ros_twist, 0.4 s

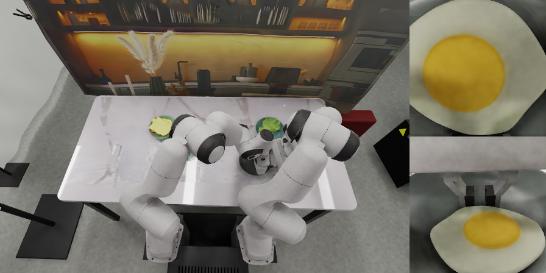R 375 -343 16, -8 75 -66, 99 11 0, 78. L 366 -256 17, 1 3 -100, -99 -14 -1, 12. Camera -199 -8 1183, 53 3 -85, 2 -100 -2

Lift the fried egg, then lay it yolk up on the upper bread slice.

right_twist: {linear: {x: -0.001, y: -0.005, z: -0.003}, angular: {x: -0.02, y: 0.00, z: -0.01}}
right_gripper: {position: 0.078}
left_twist: {linear: {x: 0.004, y: -0.024, z: 0.000}, angular: {x: -0.01, y: -0.01, z: 0.00}}
left_gripper: {position: 0.011}
